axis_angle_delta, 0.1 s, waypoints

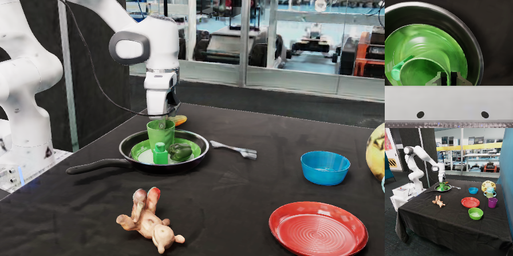R 388 83 81, 3 -9 -100, -26 96 -9, 5. Camera 913 -956 528, -36 86 -37, 92 39 0

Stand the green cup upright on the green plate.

position: -0.1 0.0 -0.1; rotation: 0.65 0.76 0.01 0.5; gripper: 2.3
